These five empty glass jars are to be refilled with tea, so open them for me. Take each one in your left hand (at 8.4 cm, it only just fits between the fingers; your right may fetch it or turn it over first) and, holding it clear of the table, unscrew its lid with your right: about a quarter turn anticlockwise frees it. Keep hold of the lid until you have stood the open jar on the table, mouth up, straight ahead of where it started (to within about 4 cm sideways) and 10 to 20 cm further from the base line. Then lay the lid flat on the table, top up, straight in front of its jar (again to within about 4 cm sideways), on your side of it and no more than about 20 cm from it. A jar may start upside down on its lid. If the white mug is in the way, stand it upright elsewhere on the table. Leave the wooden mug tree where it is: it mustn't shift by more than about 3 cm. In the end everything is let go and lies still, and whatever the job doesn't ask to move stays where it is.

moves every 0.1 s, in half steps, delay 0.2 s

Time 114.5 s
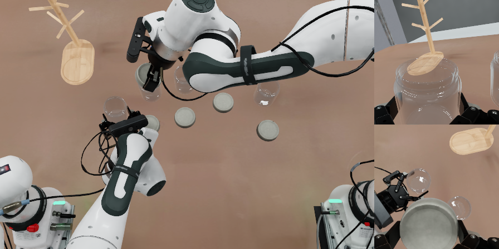C569 R467694361459591505517502599083e604613317 L429740356453528584588519544084e427645217

R506494490502494504490 L477492574518504484490
R506494490502494504490 L488502556516504488490
R506494490502496504490 L494510538514504490490
R506494492 L498516528512504492490
R506496496 L500520524510504492490
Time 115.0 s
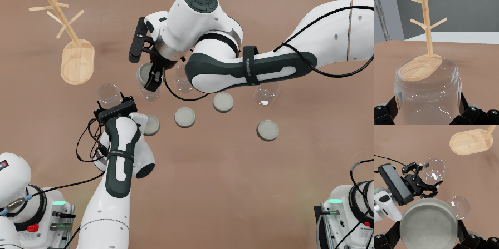C569 R468693360459591506516501599083e606612316 L423742370455527585589507545084e435656221

R504498498 L502518524510502494490
L504512522510502494490
L506512520508502494490
L508514518508502494490
L508516514508502496490
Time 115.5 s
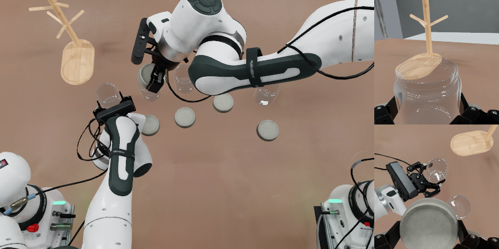C569 R469693359458591506515500599083e607611315 L421745372456526586589505545084e437661222

L508518514508502496490
L508512514508502496490
L506506514508500496490
L506502514508500494490
L506502512506500494490
